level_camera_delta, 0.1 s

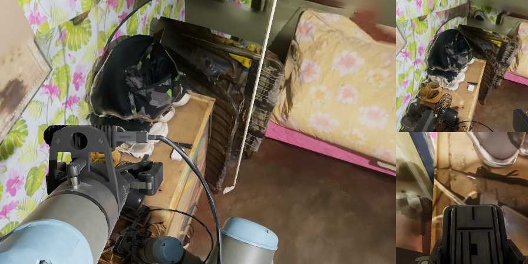R -243 1276 297, -54 81 21, 37 1 93, 69. L -126 498 253, 0 70 71, 100 0 0, 87. Camera 1313, 0 85 52, 100 0 0

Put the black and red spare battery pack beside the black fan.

R492500502501499500483 L500500500500500500501
